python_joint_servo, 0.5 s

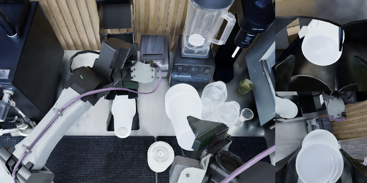R joints 81 65 105 -63 30 -41, 143 -90 463, 62 71 -33, 63 -20 75, 56. L joints -35 102 109 -47 -11 65, 430 87 313, 73 -28 -63, -66 -4 -75, 87. Camera -3 4 948, 45 3 -89, 3 -100 -2
right.servo_j([1.412, 1.133, 1.839, -1.093, 0.525, -0.718])
right.gripper.move(0.056)
left.servo_j([-0.604, 1.773, 1.906, -0.825, -0.186, 1.142])
left.gripper.move(0.087)

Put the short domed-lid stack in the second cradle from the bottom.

right.servo_j([1.412, 1.133, 1.840, -1.093, 0.523, -0.718])
right.gripper.move(0.015)
left.servo_j([-0.567, 1.808, 1.900, -0.773, -0.143, 1.156])
